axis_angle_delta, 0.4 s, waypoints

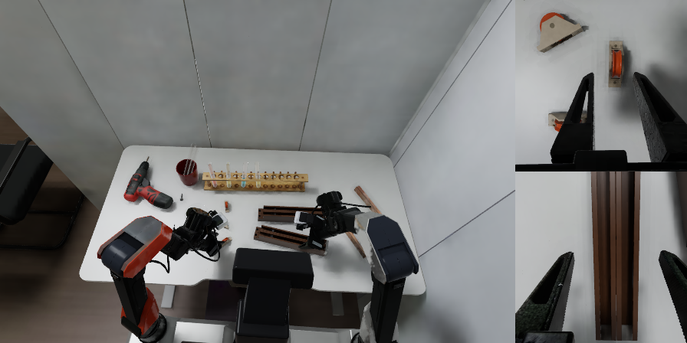R 299 -133 82, 7 49 -87, 99 -16 -1, 66. L 276 154 59, 41 -42 -81, -72 -70 0, 30. Camera -92 4 1042, 56 3 -83, 8 -100 1

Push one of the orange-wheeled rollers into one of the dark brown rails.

right position: 0.1 0.1 -1.1; rotation: 0.18 -0.96 -0.23 0.3; gripper: 6.5
left position: -0.3 -0.2 -1.3; rotation: -0.01 0.05 -1.00 1.6; gripper: 3.0
